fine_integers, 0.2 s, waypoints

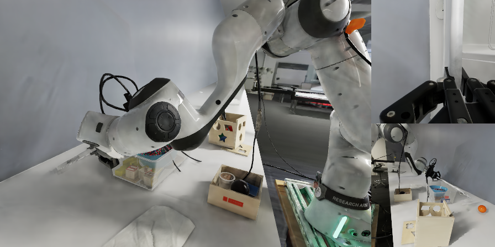R 726 195 108, 78 -38 -49, -53 0 -85, 12. Camera 349 614 366, 24 -93 -29, -96 -27 9
72554,19532,10791,-14924,18681,-12671,1249

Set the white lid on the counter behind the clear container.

72096,19607,11092,-15011,18726,-12655,3959
